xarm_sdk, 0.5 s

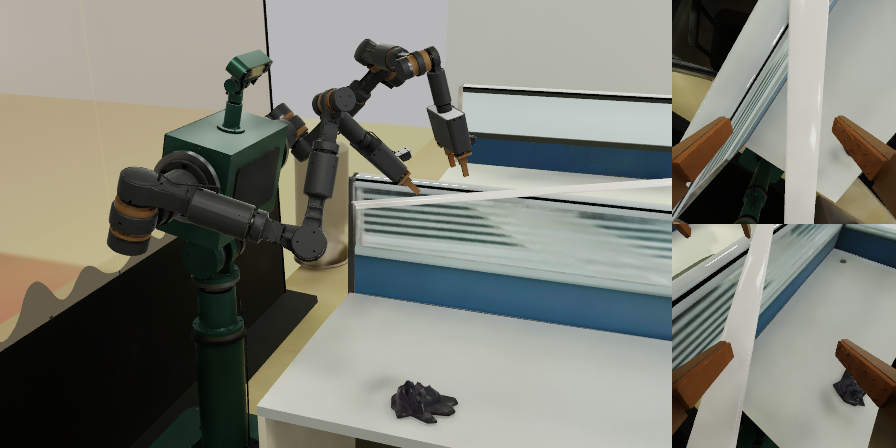R 507 11 404, 58 42 -70, 59 -81 0, 72. L 587 176 409, 23 18 -96, 57 -82 -1, 72. Base. Camera 950 -1670 939, -32 88 -34, 94 35 0
right.set_servo_cartesian([506.8, 11.3, 403.9, -180.0, -45.6, 36.0])
right.set_gripper_position(849)
left.set_servo_cartesian([587.4, 175.8, 408.6, -179.3, -17.0, 34.3])
left.set_gripper_position(850)
base.move(0.0, 0.0, 0.0)

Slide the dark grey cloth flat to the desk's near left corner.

right.set_servo_cartesian([547.5, -93.3, 321.7, -179.9, -44.6, 40.5])
right.set_gripper_position(850)
left.set_servo_cartesian([518.8, 225.6, 437.6, -179.2, -17.0, 34.4])
left.set_gripper_position(842)
base.move(-0.1, 0.0, 0.0)
